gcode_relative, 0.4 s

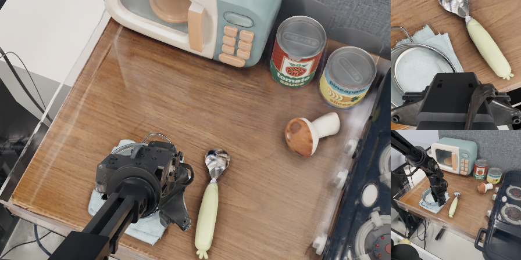R 246 69 32, 0 0 -100, -41 -91 0, 23. Camera 61 -58 770, 37 16 -91, 39 -92 0

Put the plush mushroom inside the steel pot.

G91 G1 X1.9 Y-3.0 Z20.8 A-0.1 B0.2 C-0.2 S24.1
